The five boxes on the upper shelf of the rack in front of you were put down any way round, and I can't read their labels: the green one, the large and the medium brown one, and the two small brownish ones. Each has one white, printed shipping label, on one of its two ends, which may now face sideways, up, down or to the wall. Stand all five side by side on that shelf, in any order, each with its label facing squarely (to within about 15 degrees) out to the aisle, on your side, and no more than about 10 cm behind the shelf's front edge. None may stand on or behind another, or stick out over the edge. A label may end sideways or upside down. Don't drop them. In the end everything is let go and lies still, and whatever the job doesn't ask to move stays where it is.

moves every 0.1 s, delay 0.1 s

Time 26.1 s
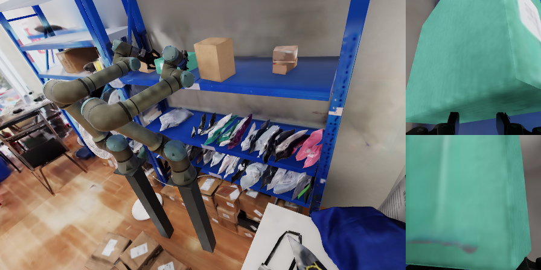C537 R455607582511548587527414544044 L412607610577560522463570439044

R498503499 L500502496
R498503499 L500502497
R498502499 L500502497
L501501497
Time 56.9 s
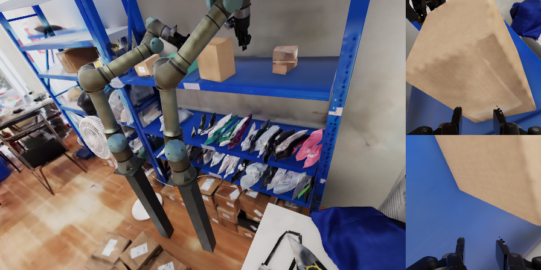C537 R540587546498592540468462587038 L476588570575561475439550438037

R493506490516503513500 L505507499
R493506490517503513500 L504508499
R492506490517503512500 L504508499
R490506491518503512500 L504508499
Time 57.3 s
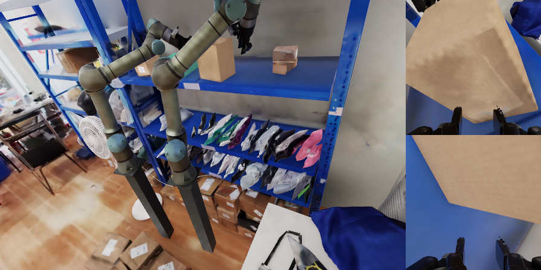C537 R538590542486580558479440577038 L477591570575561475439550438037

R488505492517503511500 L505508499
R488505492517502511500 L505508499
R491504495511501507500 L503506500
R491504495511501507500 L503506500
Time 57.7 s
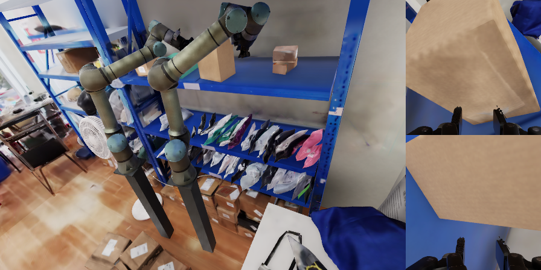C537 R534592539478563574491423563038 L479593570575561475439550438037

R489504495512502507500 L503507499
R490504494512502507500 L503506499
R490504495512502507500 L503506499
R489505494513503507500 L504506500
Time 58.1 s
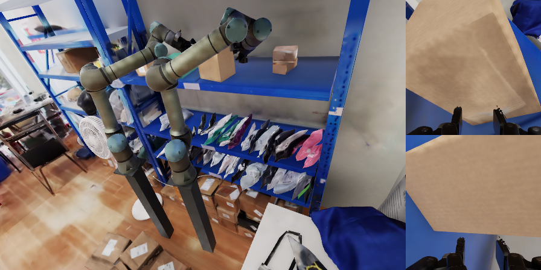C537 R531593537475551582498415552038 L480595569575561475439550438037

R490504495512503507500 L503506499
R490503495511503506500 L503506499499500500500
R489503496511502507500 L504506498
R489504495512503506500 L504505498
